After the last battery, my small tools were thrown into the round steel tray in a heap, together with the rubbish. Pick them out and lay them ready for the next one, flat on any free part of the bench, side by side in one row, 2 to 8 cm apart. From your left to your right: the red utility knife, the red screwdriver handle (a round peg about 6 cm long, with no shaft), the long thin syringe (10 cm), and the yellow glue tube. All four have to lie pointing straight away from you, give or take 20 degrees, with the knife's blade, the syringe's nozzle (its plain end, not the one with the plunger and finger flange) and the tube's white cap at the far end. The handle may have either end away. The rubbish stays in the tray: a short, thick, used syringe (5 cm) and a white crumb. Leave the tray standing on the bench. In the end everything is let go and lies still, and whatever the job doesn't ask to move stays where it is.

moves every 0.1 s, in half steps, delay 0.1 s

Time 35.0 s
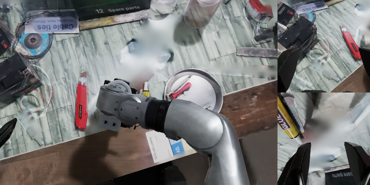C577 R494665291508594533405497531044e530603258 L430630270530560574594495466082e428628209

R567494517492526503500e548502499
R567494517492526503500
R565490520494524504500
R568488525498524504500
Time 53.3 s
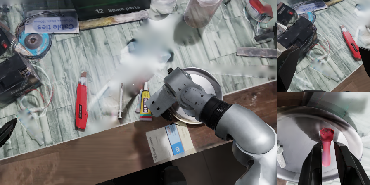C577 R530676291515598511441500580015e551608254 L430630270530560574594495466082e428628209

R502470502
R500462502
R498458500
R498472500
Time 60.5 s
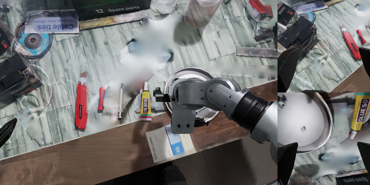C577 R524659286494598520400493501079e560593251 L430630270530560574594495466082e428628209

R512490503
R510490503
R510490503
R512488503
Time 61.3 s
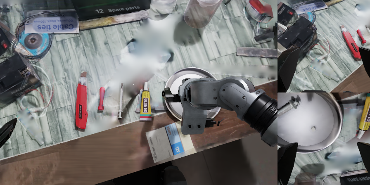C577 R529658285493598519400493500079e563592249 L430630270530560574594495466082e428628209

R498490506
R498490506
R496490506
R496492506
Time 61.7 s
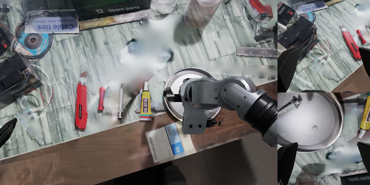C577 R530658286493598519400493500079e563592249 L430630270530560574594495466082e428628209

R496494506
R498496504
hold
hold
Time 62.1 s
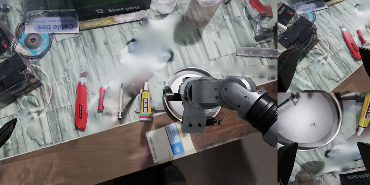C577 R529657286493598520400492500079e563592249 L430630270530560574594495466082e428628209

hold
hold
hold
hold
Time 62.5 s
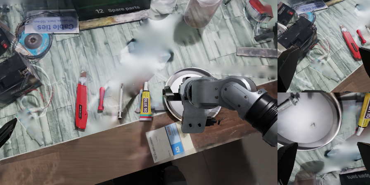C577 R529657286492598520400492500079e563592249 L430630270530560574594495466082e428628209

hold
hold
hold
hold
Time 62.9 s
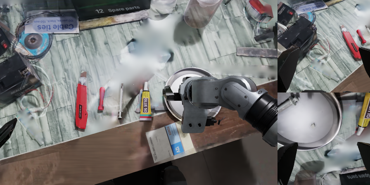C577 R529657286493598520400492500079e563592249 L430630270530560574594495466082e428628209

hold
hold
hold
hold
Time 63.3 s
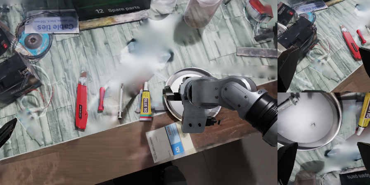C577 R529657286493598520400492500079e563592249 L430630270530560574594495466082e428628209

done
